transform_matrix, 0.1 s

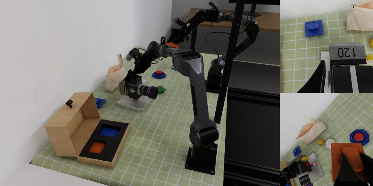R 265 -302 252, 69 1 -72, -51 -70 -50, 26. L 405 -10 159, 68 -7 -73, -10 -99 0, 86. Camera 0 1059 745, 27 -81 -52, -95 -32 0
right matrix: 0.509 -0.511 0.692 0.265 -0.718 -0.696 0.015 -0.302 0.474 -0.505 -0.721 0.252; gripper: 0.026
left matrix: 0.730 -0.101 0.676 0.405 -0.070 -0.995 -0.072 -0.010 0.680 0.005 -0.733 0.159; gripper: 0.086

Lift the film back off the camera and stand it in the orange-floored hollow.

right matrix: 0.506 -0.487 0.712 0.269 -0.711 -0.703 0.025 -0.299 0.488 -0.519 -0.702 0.261; gripper: 0.000
left matrix: 0.730 -0.097 0.677 0.418 -0.070 -0.995 -0.068 -0.010 0.680 0.002 -0.733 0.143; gripper: 0.087
